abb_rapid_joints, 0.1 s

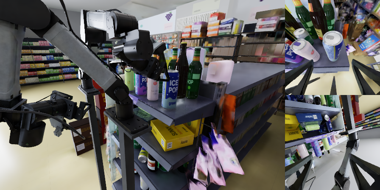R joints 163 131 59 -87 52 -2, -113 -56 276, 78 58 -22, -53 81 25, 94. L joints -89 136 125 -74 -57 -82, 147 -244 385, 84 -4 -54, -6 -100 -3, 96. Camera -206 -600 482, 58 74 -34, 79 -61 0
T_ROB_R: MoveAbsJ [162.7,131.1,58.9,-87.0,52.0,-1.8], vmax, fine, tool0;
T_ROB_R: g_MoveTo 93.6;
T_ROB_L: MoveAbsJ [-89.1,136.0,125.0,-74.0,-56.7,-81.9], vmax, fine, tool0;
T_ROB_L: g_MoveTo 95.8;

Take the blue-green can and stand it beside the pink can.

T_ROB_R: g_MoveTo 94.1;
T_ROB_L: MoveAbsJ [-89.8,136.4,126.4,-74.9,-58.3,-82.9], vmax, fine, tool0;
